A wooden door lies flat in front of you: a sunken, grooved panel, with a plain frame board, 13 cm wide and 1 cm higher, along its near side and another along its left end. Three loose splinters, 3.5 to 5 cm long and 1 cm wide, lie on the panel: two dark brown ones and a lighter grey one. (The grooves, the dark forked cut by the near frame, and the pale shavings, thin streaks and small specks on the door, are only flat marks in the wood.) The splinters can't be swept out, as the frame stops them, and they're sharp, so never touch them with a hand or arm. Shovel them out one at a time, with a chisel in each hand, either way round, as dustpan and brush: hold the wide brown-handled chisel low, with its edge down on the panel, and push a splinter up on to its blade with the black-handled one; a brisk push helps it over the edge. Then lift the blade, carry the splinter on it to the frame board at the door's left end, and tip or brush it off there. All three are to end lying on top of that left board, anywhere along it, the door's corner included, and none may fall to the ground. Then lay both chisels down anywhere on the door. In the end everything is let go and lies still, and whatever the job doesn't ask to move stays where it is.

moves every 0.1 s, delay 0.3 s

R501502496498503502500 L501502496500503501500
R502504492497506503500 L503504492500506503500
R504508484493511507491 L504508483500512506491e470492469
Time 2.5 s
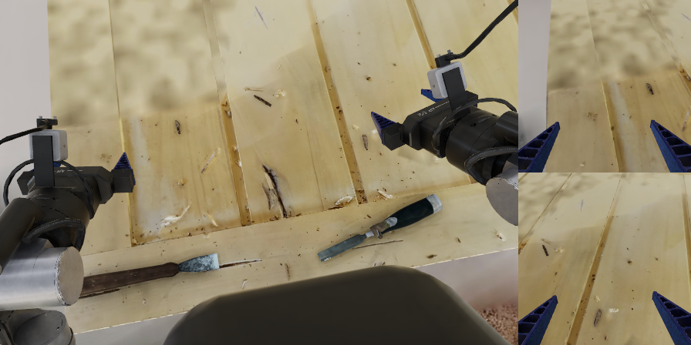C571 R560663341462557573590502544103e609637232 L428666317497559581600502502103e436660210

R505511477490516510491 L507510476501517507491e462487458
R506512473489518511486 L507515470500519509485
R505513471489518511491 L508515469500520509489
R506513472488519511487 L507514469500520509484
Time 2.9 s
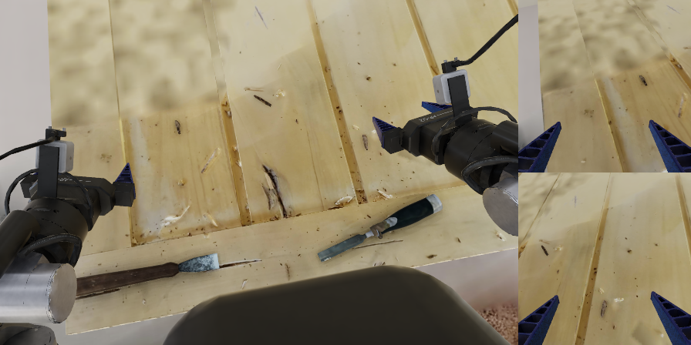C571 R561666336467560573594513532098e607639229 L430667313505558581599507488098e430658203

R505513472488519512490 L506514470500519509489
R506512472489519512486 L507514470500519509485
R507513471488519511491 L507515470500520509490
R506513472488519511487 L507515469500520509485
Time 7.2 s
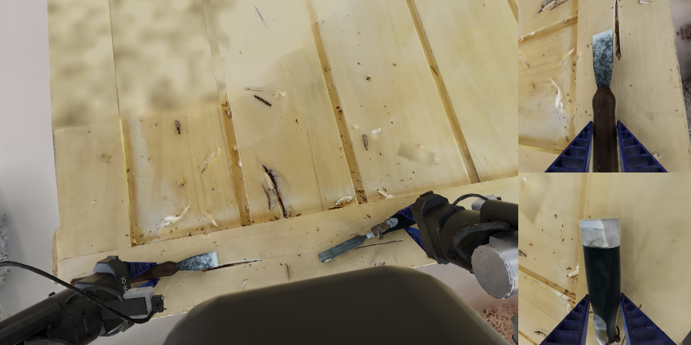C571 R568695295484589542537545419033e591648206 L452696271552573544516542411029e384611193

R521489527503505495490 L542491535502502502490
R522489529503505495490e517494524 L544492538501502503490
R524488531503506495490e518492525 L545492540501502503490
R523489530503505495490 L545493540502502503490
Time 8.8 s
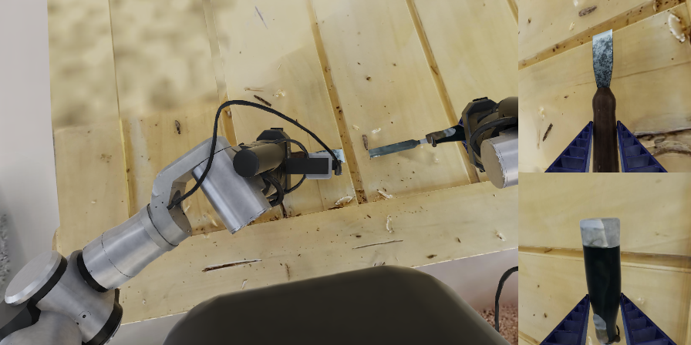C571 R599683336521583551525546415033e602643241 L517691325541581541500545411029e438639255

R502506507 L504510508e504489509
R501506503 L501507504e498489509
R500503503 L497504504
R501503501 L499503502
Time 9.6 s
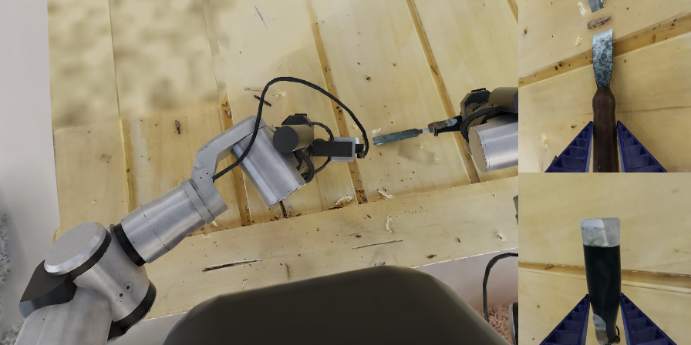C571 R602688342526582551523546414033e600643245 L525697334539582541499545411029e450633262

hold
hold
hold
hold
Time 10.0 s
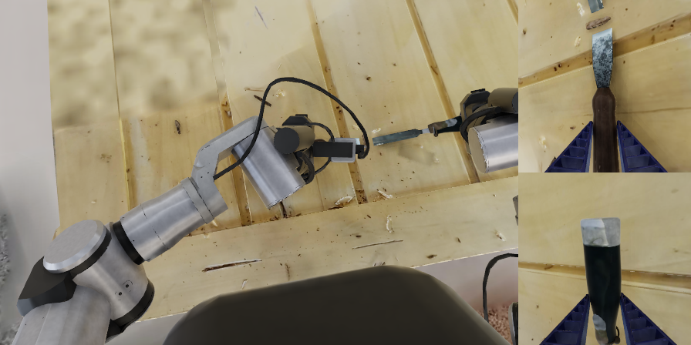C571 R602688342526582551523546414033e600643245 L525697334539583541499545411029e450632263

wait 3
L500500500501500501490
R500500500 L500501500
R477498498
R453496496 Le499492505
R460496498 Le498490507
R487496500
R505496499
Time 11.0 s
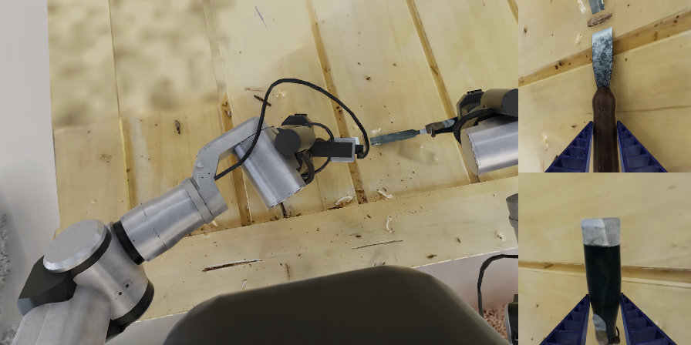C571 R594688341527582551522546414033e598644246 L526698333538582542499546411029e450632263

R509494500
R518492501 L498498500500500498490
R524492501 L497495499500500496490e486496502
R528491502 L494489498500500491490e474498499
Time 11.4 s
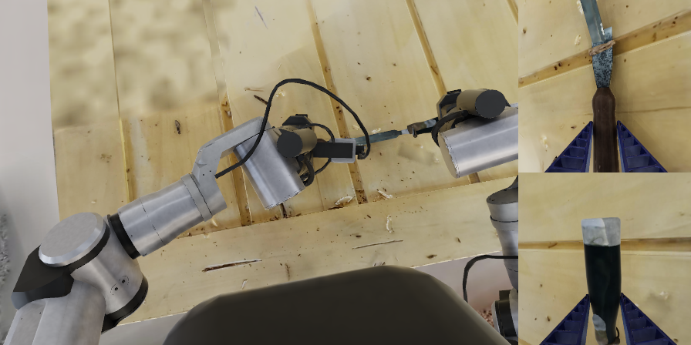C571 R592686341526582551523546415033e597645247 L525697334538582542498546411029e448630265

R526491502 L493484499501501487490
R520493501 L494488499501501488490
R514495500 L497494497501501490490
R506498500 L500497497500500494490
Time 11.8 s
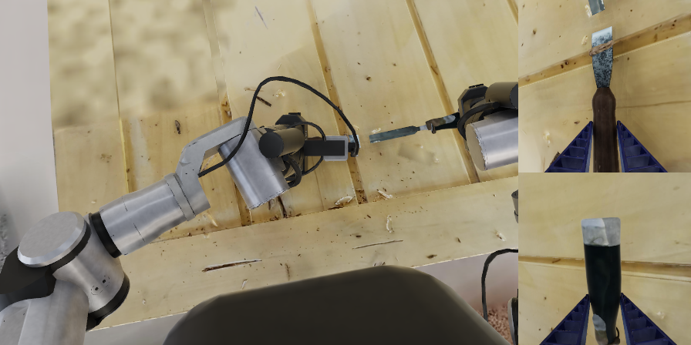C571 R600683342526582551524546414033e600642246 L523694334545579542502546411029e442629264

R503499500
L502499499
hold
hold
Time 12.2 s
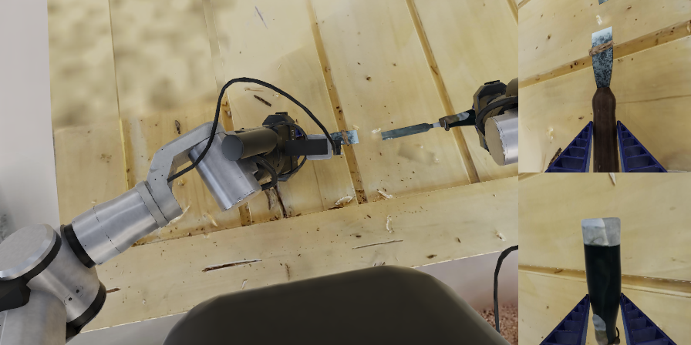C571 R605682342526582551523546414033e602641246 L522692333554573543507547412029e434631261

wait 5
R497499503 L495500498
R494499505500499500490 L489500495500498500490
R487500511500497499490 L475500490500495501490
R482501515500495499490 L466500484500494500490
R474500520500494500490 L453501480500494500490
R472499521500494500490 L446501476500494500490
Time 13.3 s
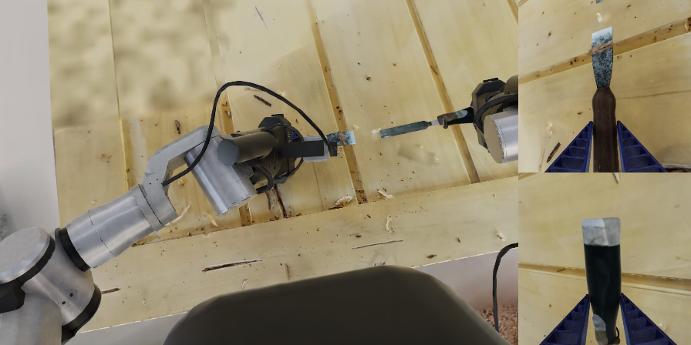C571 R604681344526582552524546415033e601640248 L518692332553573544509546412029e431632259

R470499523500493500490 L443500476500493500490
R470499523500493499490 L444500475500493499490
R470499523500494499490 L443500475500493499490e460497456
R469499523500493500490 L443500475500493500490e463494454
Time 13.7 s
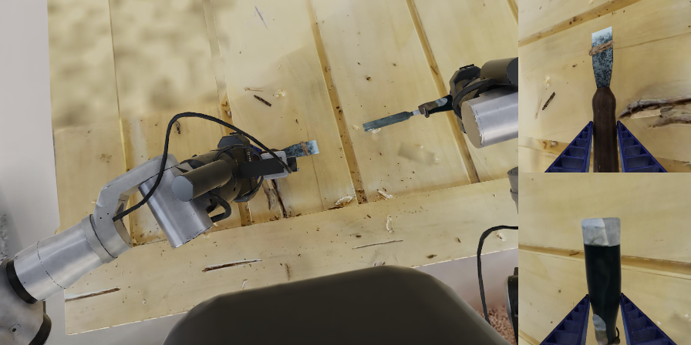C571 R593681353521581554532546418033e597640256 L495692322547573550519547414029e413633247

R470499522500493500490 L443500476500493500490
R469500522500494500490 L443500476500493500490
R469500522500494499490 L443501476500493500490
R469499522500493499490 L444500476500493499490
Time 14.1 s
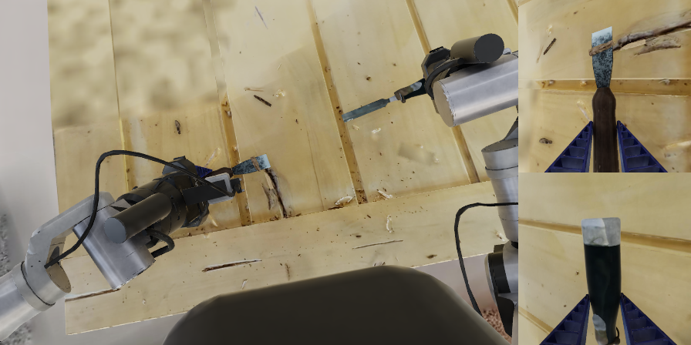C571 R581680362517581556540546421033e591638264 L471692313542573555528547416029e397629229

R469498522500493500490 L443501476500493500490
R468499522500493500490 L443501476500492500490
R467499522500493500490 L443501476500492500490
R468499522500494500490 L443501476500493500490
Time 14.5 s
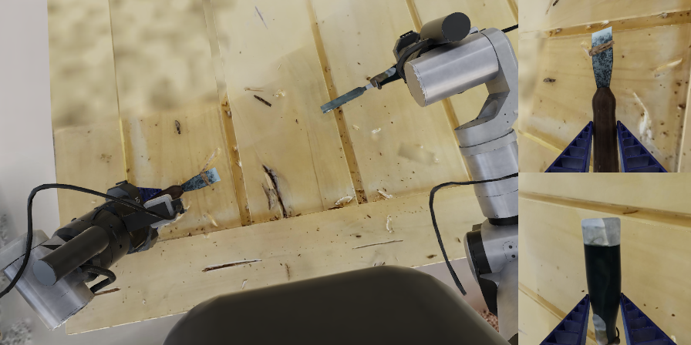C571 R570680370513581557547546425033e585636271 L451692304537572558536547419029e387619215

R468499521500494499490 L442502477500493501490
R467499521500493499490 L440503477499492501490
R468499520500493499490 L442501477498492502490
R469499520500494500490 L443500477497493504490
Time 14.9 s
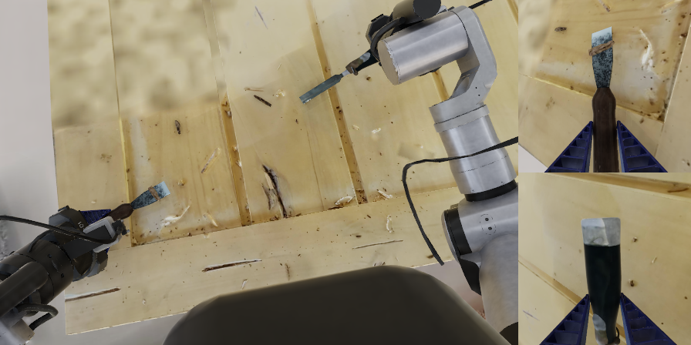C571 R558680379507581558554546429033e577632279 L428692295531571563545547424029e382604202

R475503515500495500490 L455498481494493509490
R480506512500496500490 L464496484490493513490
R489507506 L481493491489496514490
R493504502 L489494494488498515490
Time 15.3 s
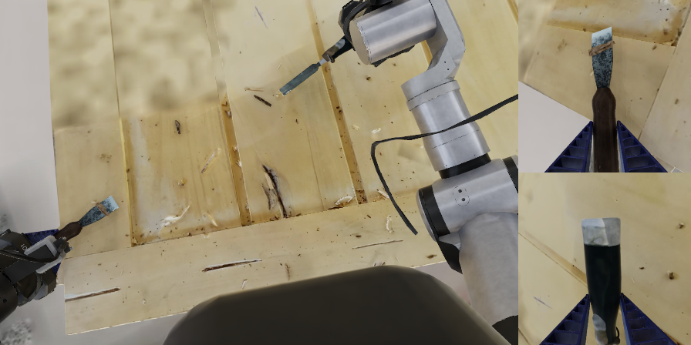C571 R546679387503580559560546435033e567626285 L405692285521575563551546428029e381591197

R497502501 L497492498489500514490
R497500500 L499490501490501513490
R498499500 L500492501494501508490
R498499500 L500494501498500504490
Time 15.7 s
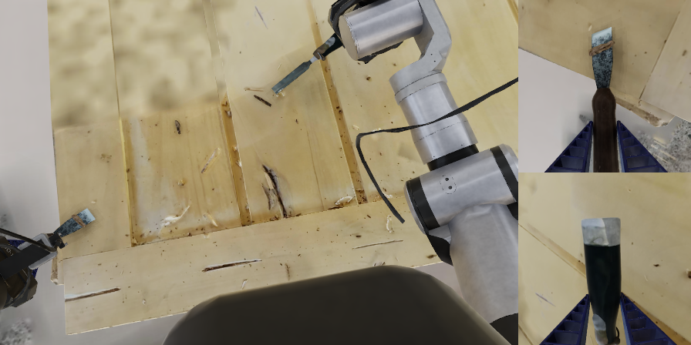C571 R542682389501581559562546436033e563623287 L396690280498588548545543422029e381585200

L498498499
hold
hold
hold
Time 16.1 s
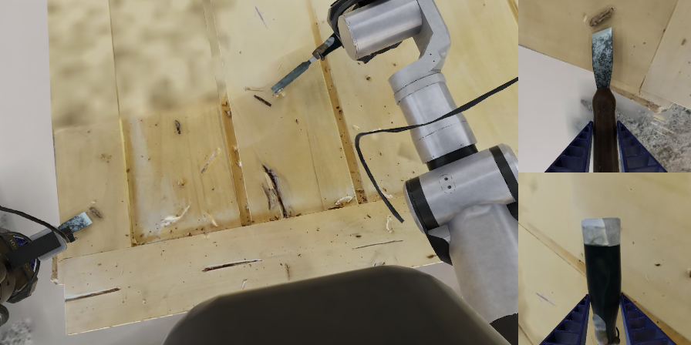C571 R542682389501580559562546436033e563623287 L396688280491590542542542419029e381587202

hold
L500496500
L501493501
L509490508500501499490
L517488514
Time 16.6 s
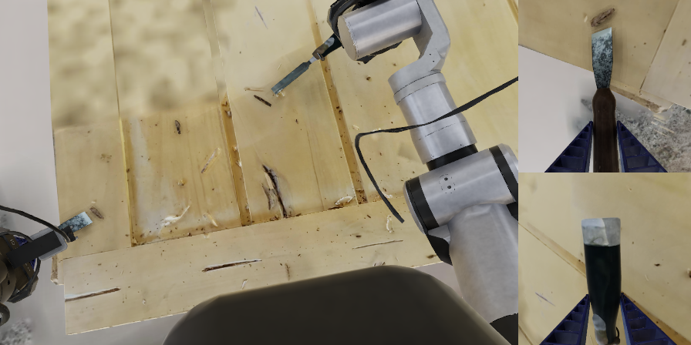C571 R542682389501581559562546436033e563623287 L396687280491590542542542419029e381588203

R499499500 L530492525502501498490
L540498531503502498490
L546500535503502497490
R499500500501500499490 L546500537503502497490
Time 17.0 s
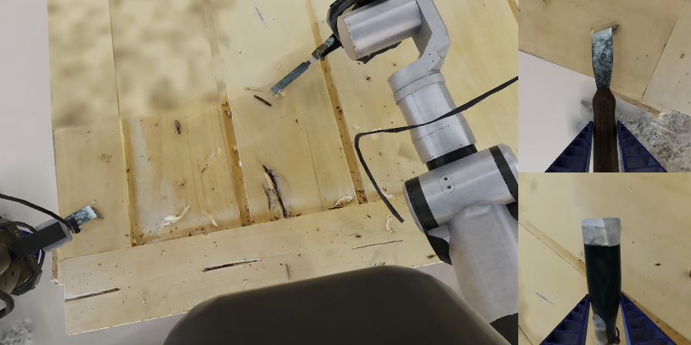C571 R542682389501581559562546436033e563623287 L401684284492590542542541419029e381591205

R499499500 L546501538503502497490
R499501499 L546501538503501497490
R500501499 L545501537503501498490e528537540
L545501537502502498490e531532539
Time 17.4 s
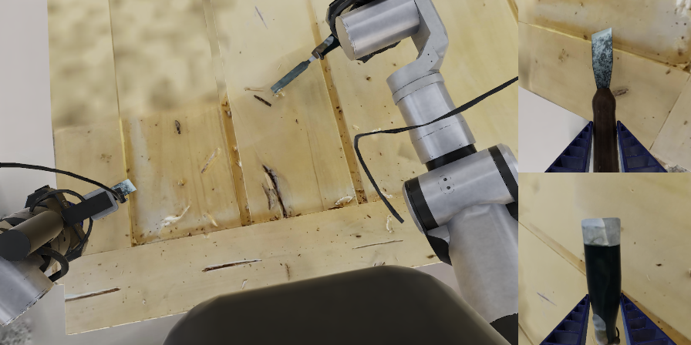C571 R541681389502580560562546437033e563623287 L419685298497589545541543420029e385612216

L546502536502501497490
R500501498 L545502537503501497490
R500501498 L545503536502501497490
L544502536502501498490
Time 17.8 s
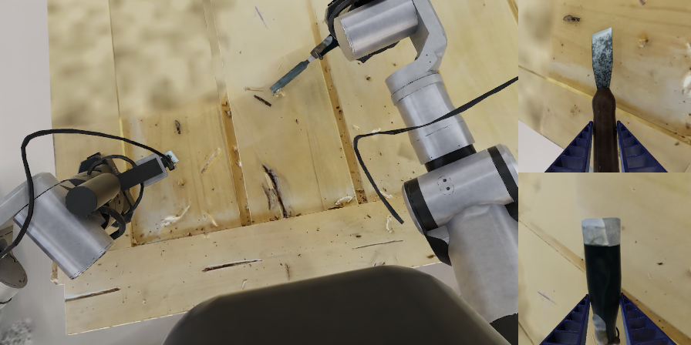C571 R541681389502580560563546437033e563624287 L441685315501587549542544420029e398627235

R500501500500501500490 L544504537502501498490
L545508537502501498490
R500502499 L540511533502501498490
R500504500 L535514529502501498490
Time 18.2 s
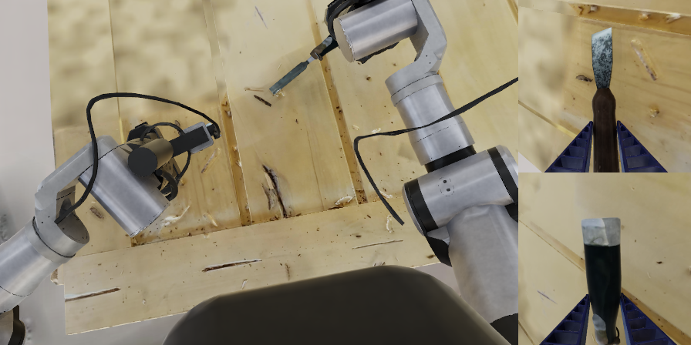C571 R541681389502580560562546437033e563624287 L460687330506586551542545421029e413632248

R500508500 L522515520
R500511500 L514514513
R501511500 L504511507
R501510500 L501508502e505506497
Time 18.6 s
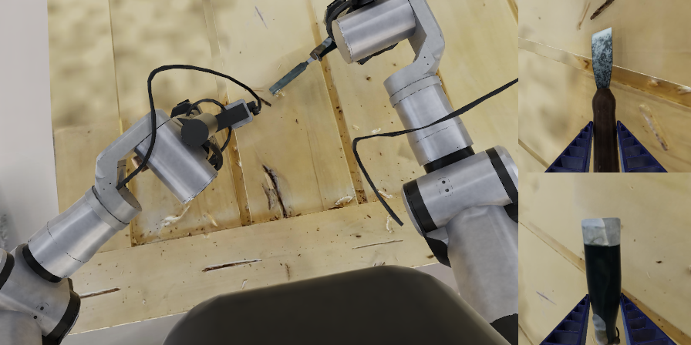C571 R540682389502580560562546436033e562624286 L475692341509584554542546422029e426634256

R501507500 L499505501e502506496
R501505500 L501506499
R501503500 L500503500
R501503500
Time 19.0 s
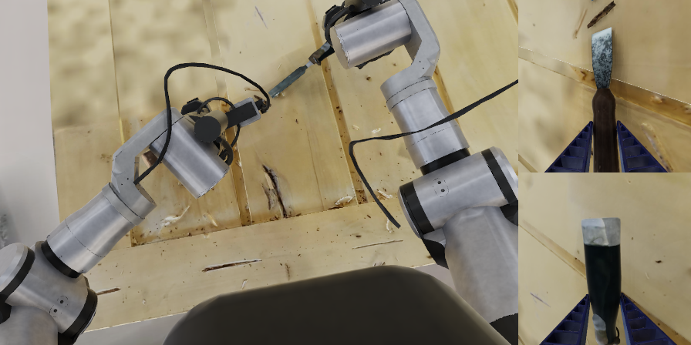C571 R541686389502580560562546436033e562625286 L476695343508584554542546422029e430635257

R501502500
hold
hold
hold
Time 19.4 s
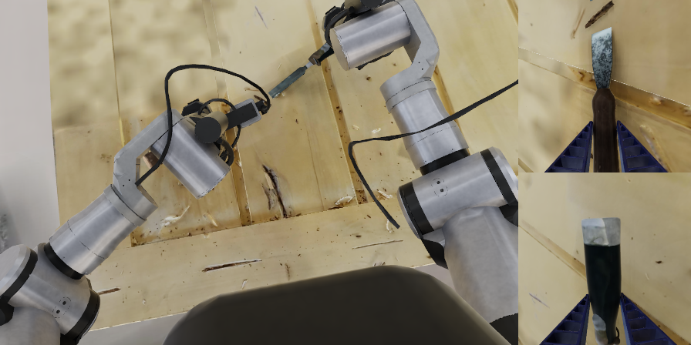C571 R541686389502580560562546436033e561625286 L476696343508584554542546422029e430636257

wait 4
R494500497 L498501499
R489500494 L497501498
R488500492 L495501497
R491500493 L494501497
R491500494 L495502497
R490500494 L496501497
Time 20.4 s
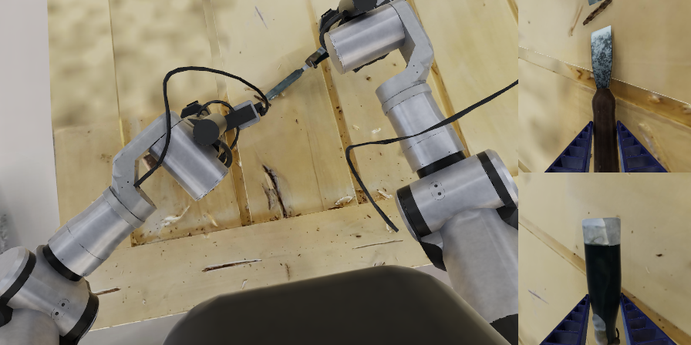C571 R538687387502580560562546436033e561626285 L475697342508584554542546422029e429636256

R478498484 L497500499
R465495475 L498500500
R472496483
R483499492 L504498501
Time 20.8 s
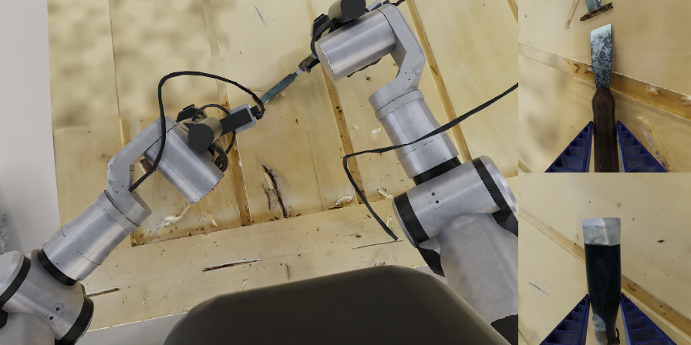C571 R533686383503580560561545436033e560629284 L473698341508584553542546422029e428637255

R498499498 L506497502
R502497501 L506497502
R510494507 L505494501502502496490
R517491513 L502491499504502494490
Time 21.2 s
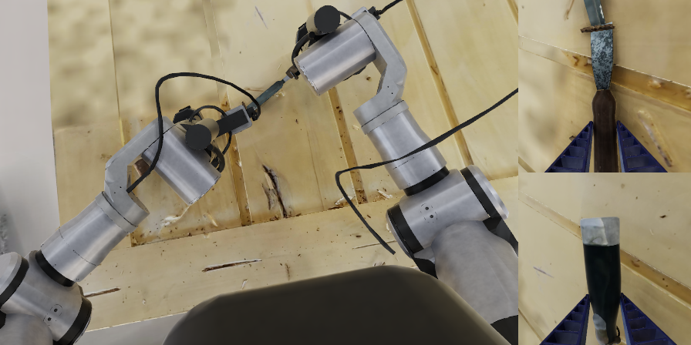C571 R528685380503579561562546437033e559631282 L471698341507585553542546422029e427637254

R523489516 L494485498507500491490
R521489515 L493482496508500488490
R516491512 L494486496507500490490
R512494509 L497491497506501492490
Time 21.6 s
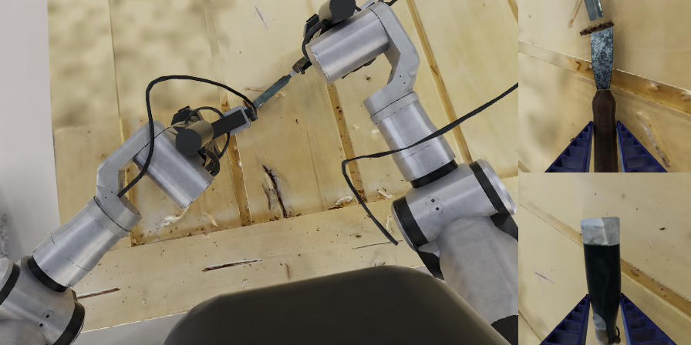C571 R532683383502580560563545437033e561629284 L472696340513582556544546423029e424638252

R505497504 L500495499504501495490
R502497502 L499497501
R500498501 L501497502
R500498501 L501497502
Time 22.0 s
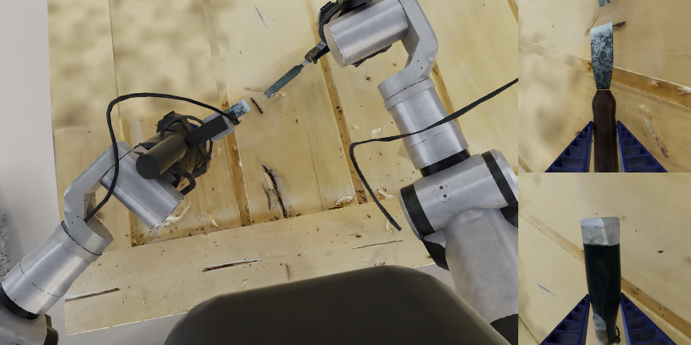C571 R538680387502580560562545436033e562626286 L470692339524574563550546427029e416640244

R500498501 L501497501
R500498501 L501497501
L501497501
L500498502
L500498502
L500498501
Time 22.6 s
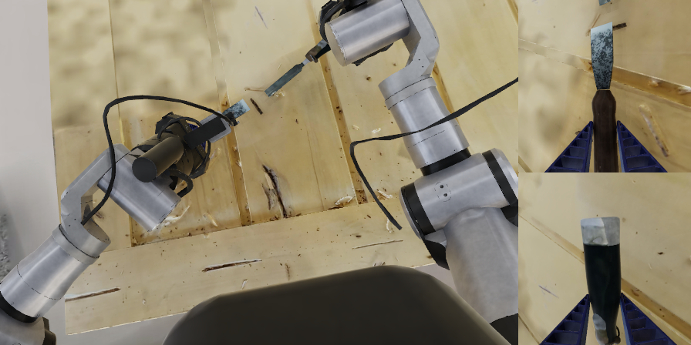C571 R538680387502580560562546437033e562625286 L470692339524574563550546427029e415640243

L500498501
L501498501
L500498501
L500498501
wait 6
R500500499 L501506501499500502490
L501512502498499504490
R499502496500501500490 L504508501494498509490
R498503494 L505500502491498513490
R497507494500501499490 L509494506492499514490
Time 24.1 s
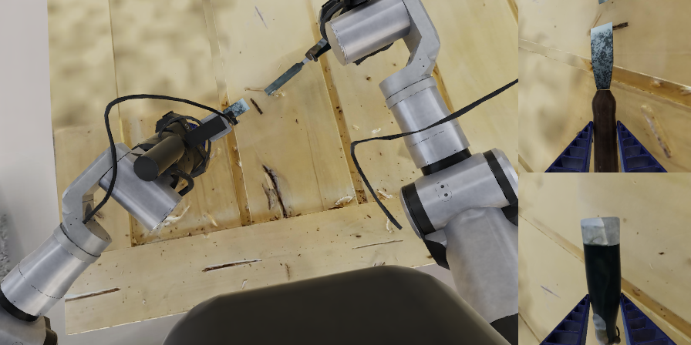C571 R538679387502580560562546437033e562625286 L470693339523574563549547427028e417639244

R496511494 L507496506492498515490
R497514494 L506501504494499511490
R498514497500500500490 L504504504496499506490
R499512498 L499509501497499503490
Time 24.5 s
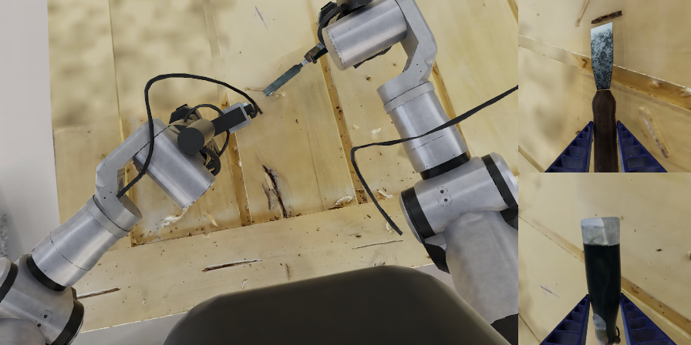C571 R537681385504580560561546435033e562627285 L472694340504585553543546422028e427636254

R499512498 L500508500
R500510499 L499507499
R500508498 L500506499
R500505499 L500505499
